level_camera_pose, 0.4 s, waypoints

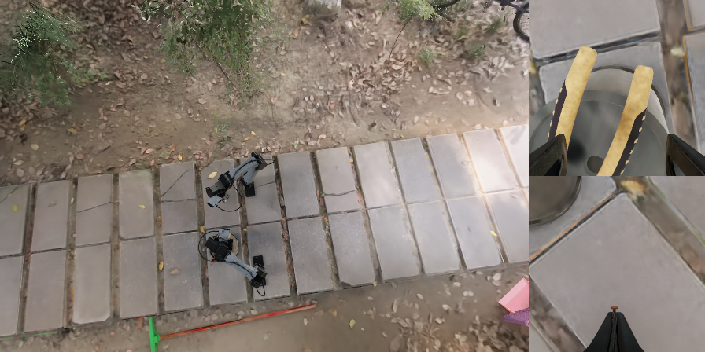R -296 1658 273, -27 88 -40, -85 -2 52, 2. L -250 1661 27, -4 94 34, 100 7 -7, 64. Camera 1891, 0 97 26, 100 0 0
R426914318473588460415498552002 L438915257496594534600507493064

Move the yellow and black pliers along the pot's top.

R426914318473588460415498552000 L432917256506594534593507465098
